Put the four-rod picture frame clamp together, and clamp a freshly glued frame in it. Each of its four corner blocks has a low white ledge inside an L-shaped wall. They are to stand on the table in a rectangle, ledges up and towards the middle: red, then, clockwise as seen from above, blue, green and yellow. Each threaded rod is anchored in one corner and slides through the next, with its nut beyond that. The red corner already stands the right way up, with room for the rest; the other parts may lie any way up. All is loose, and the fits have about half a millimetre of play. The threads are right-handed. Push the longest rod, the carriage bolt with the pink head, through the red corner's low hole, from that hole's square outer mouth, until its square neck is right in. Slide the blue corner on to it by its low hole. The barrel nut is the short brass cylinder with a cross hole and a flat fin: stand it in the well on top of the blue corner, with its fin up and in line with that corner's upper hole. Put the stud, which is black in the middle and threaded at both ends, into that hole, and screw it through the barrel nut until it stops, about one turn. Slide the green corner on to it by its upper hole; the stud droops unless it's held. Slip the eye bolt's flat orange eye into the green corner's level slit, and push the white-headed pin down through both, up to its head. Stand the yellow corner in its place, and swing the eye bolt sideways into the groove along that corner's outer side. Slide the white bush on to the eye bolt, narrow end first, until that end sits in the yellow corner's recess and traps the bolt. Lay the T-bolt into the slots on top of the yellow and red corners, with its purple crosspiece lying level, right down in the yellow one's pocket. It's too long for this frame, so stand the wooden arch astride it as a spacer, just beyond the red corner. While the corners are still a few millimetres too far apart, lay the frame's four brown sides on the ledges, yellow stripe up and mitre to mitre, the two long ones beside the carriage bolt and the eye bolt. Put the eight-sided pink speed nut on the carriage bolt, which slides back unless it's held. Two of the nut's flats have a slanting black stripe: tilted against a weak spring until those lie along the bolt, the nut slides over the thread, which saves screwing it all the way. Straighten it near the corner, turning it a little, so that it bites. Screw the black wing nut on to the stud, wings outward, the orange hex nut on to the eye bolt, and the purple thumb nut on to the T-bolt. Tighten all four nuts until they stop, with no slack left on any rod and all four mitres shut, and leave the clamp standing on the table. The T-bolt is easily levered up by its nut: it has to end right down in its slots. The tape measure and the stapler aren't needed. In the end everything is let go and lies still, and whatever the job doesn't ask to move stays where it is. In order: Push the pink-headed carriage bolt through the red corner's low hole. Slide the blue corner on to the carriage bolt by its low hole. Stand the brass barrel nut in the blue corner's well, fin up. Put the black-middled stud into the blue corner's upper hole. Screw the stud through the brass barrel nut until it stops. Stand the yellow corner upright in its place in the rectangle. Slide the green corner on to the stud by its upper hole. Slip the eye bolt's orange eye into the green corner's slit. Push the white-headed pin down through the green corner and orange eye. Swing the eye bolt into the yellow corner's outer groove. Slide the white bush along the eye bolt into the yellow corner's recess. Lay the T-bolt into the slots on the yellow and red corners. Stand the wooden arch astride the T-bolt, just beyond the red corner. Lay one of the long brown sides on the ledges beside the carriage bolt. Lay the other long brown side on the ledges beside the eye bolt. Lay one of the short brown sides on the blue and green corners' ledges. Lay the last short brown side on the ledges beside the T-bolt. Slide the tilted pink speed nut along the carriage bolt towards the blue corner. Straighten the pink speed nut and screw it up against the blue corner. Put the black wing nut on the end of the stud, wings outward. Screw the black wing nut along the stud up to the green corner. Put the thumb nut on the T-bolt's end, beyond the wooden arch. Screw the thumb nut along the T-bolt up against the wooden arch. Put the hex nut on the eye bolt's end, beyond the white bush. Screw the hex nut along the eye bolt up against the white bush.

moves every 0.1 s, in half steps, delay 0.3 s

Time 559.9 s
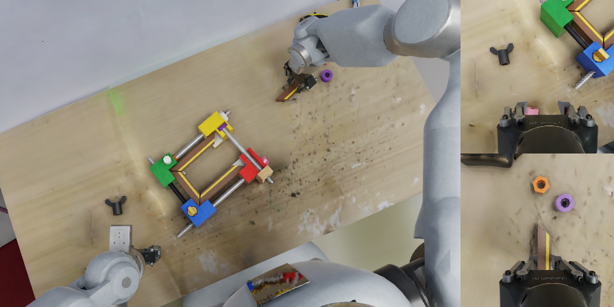C578 R547808363499600501569501427024e584656329 L448794253502598522600498500056e390670187

L489504474500508500500
L494502482503506499500
L494502482500504500500
L495502485500504500500
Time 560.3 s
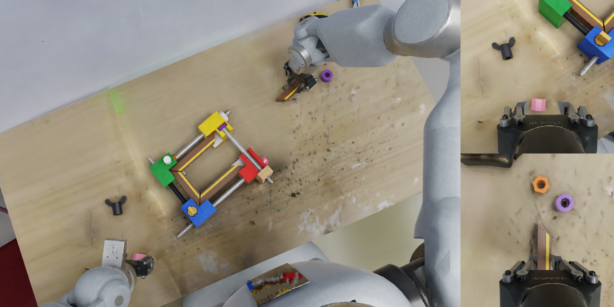C578 R547808363499600501569501427024e584656329 L445794248503597524600499491056e391666180

L496502488
L495502485500504500500
L496502488
L496502488500502500500
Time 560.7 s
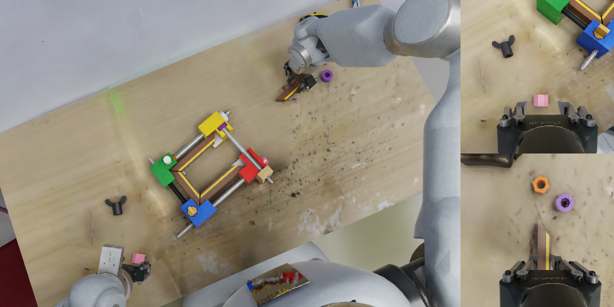C578 R547808363499600501569501427024e584656329 L443795246504597525599499487056e391664177

L499500493
L500500494
L502500494
L502500496
